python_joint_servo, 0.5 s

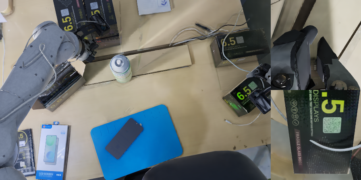R joints 56 -33 -75 -99 -87 -55 -26, 353 -370 181, -11 18 -98, 86 51 0, 120. L joints -4 -62 17 -58 4 -30 -45, 567 159 143, 17 -32 -93, -87 -50 1, 0. Camera 204 64 1148, 21 -3 -98, -14 -99 0
right.servo_j([0.984, -0.582, -1.318, -1.719, -1.519, -0.966, -0.460])
right.gripper.move(0.120)
left.servo_j([-0.068, -1.078, 0.301, -1.012, 0.071, -0.531, -0.786])
left.gripper.move(0.000)

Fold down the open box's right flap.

right.gripper.move(0.121)
left.servo_j([0.020, -1.077, 0.313, -0.964, 0.175, -0.556, -0.612])
left.gripper.move(0.001)
